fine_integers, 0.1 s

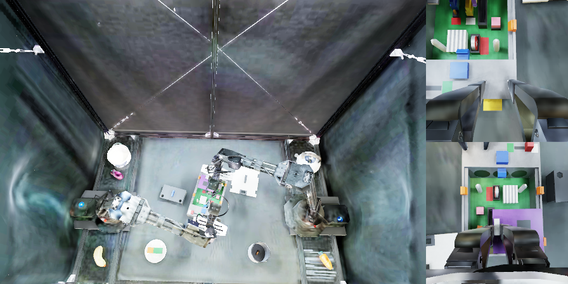R 120 -14 93, -34 15 -93, 27 96 5, 7. L -32 -10 70, 53 -14 -84, -25 -97 0, 25. Camera -227 6 1251, 45 -1 -89, 2 -100 2
12046,-1399,9310,-3664,-27489,-1426,745,-3239,-959,6984,29217,-3795,8681,2528

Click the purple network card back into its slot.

11886,-1773,7281,-3799,-27392,-1061,0,-3128,-1062,6568,29283,-3695,8527,2466
